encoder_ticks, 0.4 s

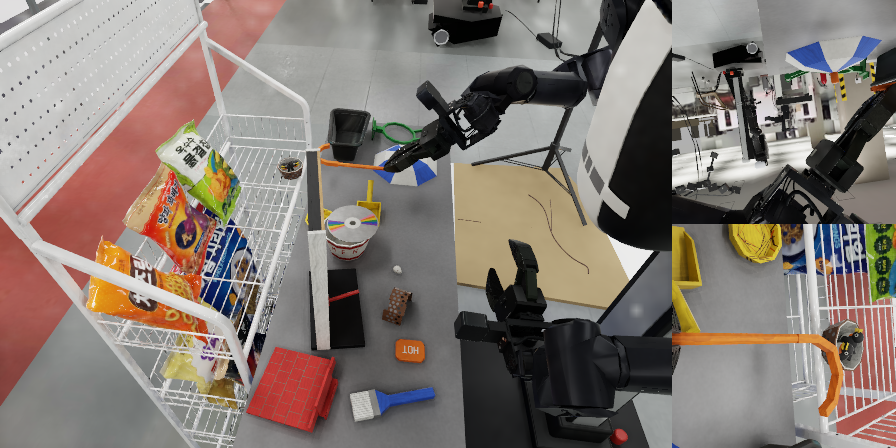R joints 19 -35 0 -134 -66 47 -47, 414 -271 103, 73 -7 -68, -10 -99 -1, 8. L joints 25 5 4 -116 26 79 -69, 176 -17 107, 10 -99 -2, -14 -3 99, 94. Camera 433 588 763, 9 -69 -71, -99 -13 -1
2270,1652,2045,523,1302,2584,1516,8,2335,2106,2095,724,2344,2949,1260,94

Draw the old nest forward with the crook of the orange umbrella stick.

2448,1618,1994,467,1379,2494,1609,0,2335,2106,2095,724,2344,2949,1260,94
